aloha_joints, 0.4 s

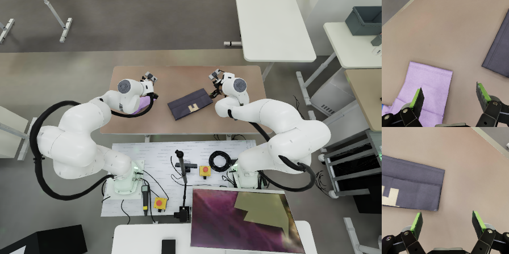R joints 19 -21 4 -156 1 169 -17, 474 -214 145, 52 19 -83, 60 -77 20, 88. L joints -20 -20 0 -156 1 168 16, 477 228 138, 49 -18 -85, -54 -83 -14, 88. Camera -240 -25 1150, 41 -1 -91, -3 -100 0
[-0.356, -0.357, -0.004, -2.730, 0.011, 2.934, 0.278, 1.00, 0.329, -0.364, 0.069, -2.728, 0.026, 2.954, -0.292, 0.99]

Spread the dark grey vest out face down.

[-0.482, -0.292, 0.088, -2.687, -0.070, 2.900, 0.431, 0.82, 0.522, -0.260, -0.134, -2.627, 0.149, 2.887, -0.621, 0.88]
